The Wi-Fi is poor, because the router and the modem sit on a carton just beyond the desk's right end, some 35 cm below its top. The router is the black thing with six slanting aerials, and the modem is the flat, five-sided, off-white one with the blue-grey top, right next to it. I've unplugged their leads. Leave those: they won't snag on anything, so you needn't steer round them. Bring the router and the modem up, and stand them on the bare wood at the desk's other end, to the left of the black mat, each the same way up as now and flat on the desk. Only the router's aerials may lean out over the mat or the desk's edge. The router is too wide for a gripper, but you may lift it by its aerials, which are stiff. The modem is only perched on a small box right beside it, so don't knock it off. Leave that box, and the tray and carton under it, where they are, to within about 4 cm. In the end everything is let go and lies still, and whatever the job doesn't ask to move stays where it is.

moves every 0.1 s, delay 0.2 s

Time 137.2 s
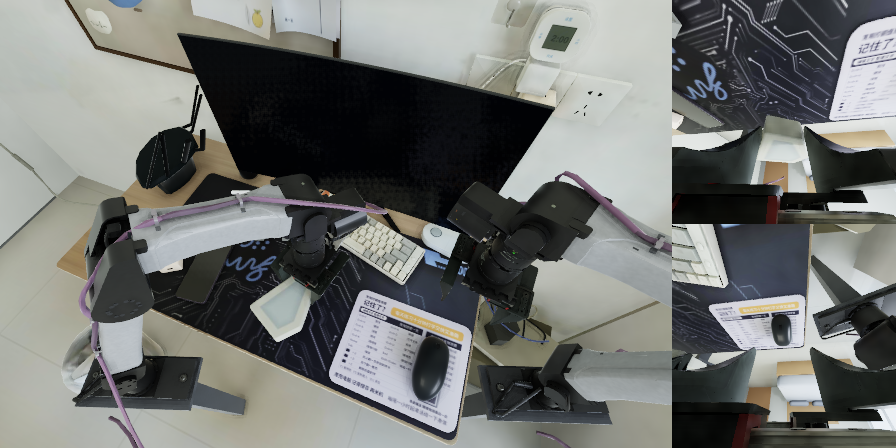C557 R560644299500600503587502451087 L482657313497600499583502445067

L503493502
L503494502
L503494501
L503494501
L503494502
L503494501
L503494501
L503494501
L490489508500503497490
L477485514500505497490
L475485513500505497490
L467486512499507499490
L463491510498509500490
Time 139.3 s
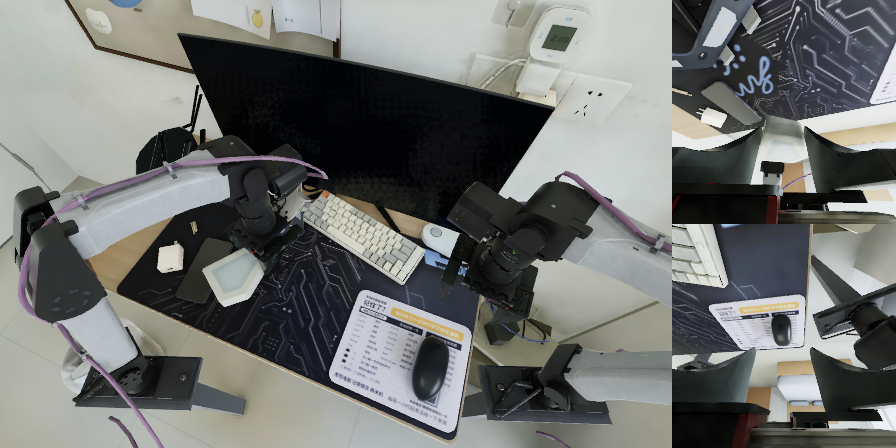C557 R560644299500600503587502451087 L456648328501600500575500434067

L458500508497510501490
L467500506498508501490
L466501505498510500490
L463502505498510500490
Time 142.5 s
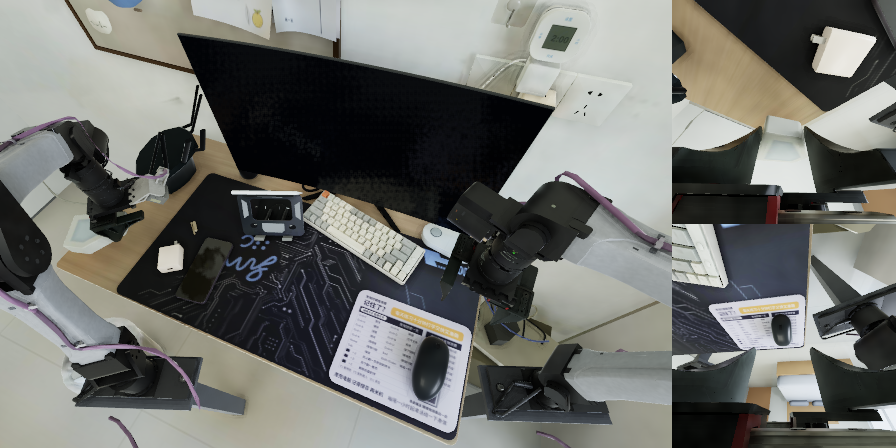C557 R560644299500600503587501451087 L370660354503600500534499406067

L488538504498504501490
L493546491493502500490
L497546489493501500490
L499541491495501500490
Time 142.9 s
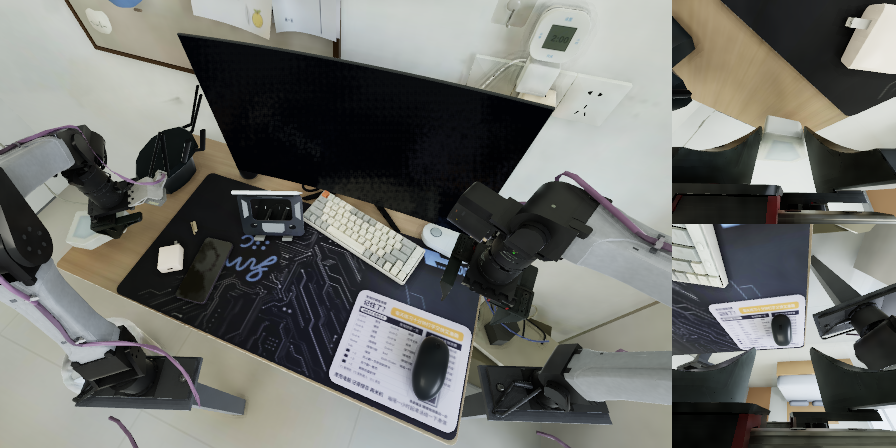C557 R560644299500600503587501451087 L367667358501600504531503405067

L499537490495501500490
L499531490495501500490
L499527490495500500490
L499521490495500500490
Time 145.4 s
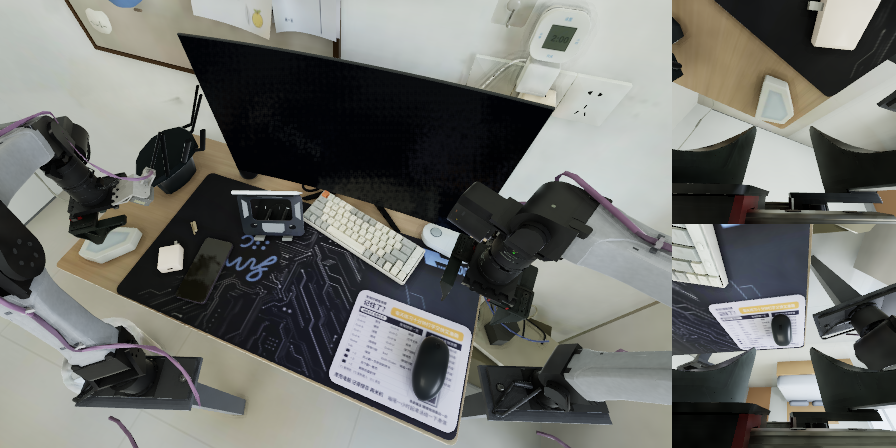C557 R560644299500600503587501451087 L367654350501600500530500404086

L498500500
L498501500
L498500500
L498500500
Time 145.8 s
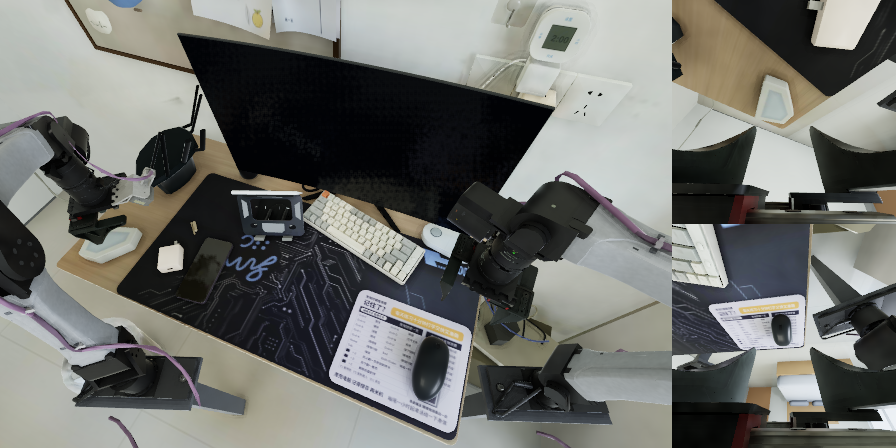C557 R560644299500600503587501451087 L367654350501600500529500404086

L498500500
L498501500
L498501500
L498501500
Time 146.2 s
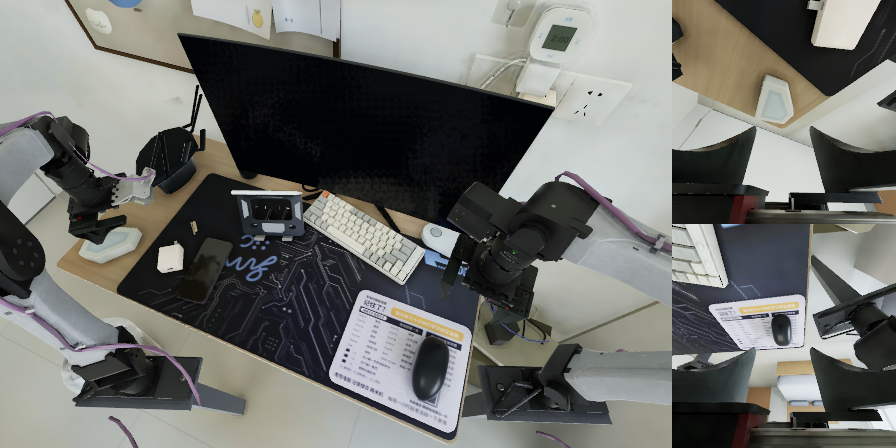C557 R560644299500600503587501451087 L367654350501600500529500404086

L498501500
L498501500
hold
hold
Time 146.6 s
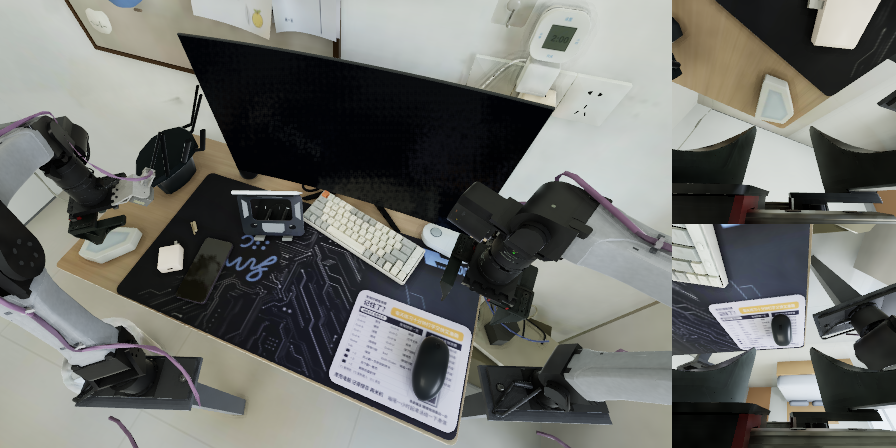C557 R560644299500600503587501451087 L367654350500600500530500404086

done
